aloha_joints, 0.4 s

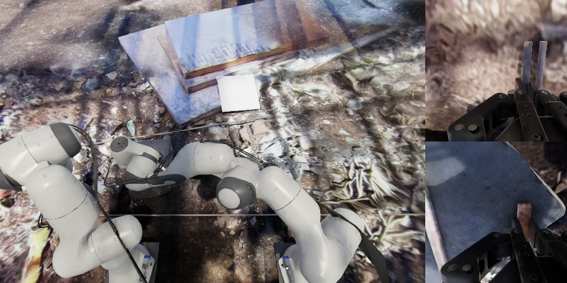R joints 48 67 32 -53 -37 120 24, 364 384 132, 9 10 -99, -79 62 -1, 13. L joints 27 23 15 -160 -24 176 153, 200 612 17, -11 0 -99, 99 1 -11, 9. Camera -151 -15 1181, 57 3 -82, 1 -100 -2
[0.464, 0.406, 0.265, -2.786, -0.419, 3.077, 2.669, 0.11, 0.830, 1.172, 0.562, -0.925, -0.648, 2.092, 0.425, 0.15]

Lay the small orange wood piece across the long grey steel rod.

[0.464, 0.406, 0.265, -2.786, -0.419, 3.077, 2.669, 0.00, 0.872, 1.058, 0.570, -1.071, -0.540, 2.138, 0.933, 0.00]
